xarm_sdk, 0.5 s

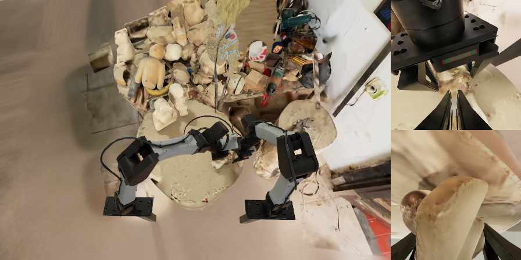R 243 -153 30, -21 49 -85, -90 -44 -3, 64. L 237 -123 93, 9 -61 -79, -99 -13 -1, 8. Camera -123 21 995, 46 0 -89, 2 -100 1
right.set_servo_cartesian([243.2, -152.6, 29.5, -178.2, 31.9, -63.2])
right.set_gripper_position(551)
left.set_servo_cartesian([236.9, -123.3, 93.0, -179.4, -38.2, -83.0])
left.set_gripper_position(73)

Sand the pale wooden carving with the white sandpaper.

right.set_servo_cartesian([243.3, -152.7, 29.5, -178.1, 32.0, -63.2])
right.set_gripper_position(468)
left.set_servo_cartesian([234.8, -125.4, 62.0, -179.2, -38.4, -83.2])
left.set_gripper_position(0)
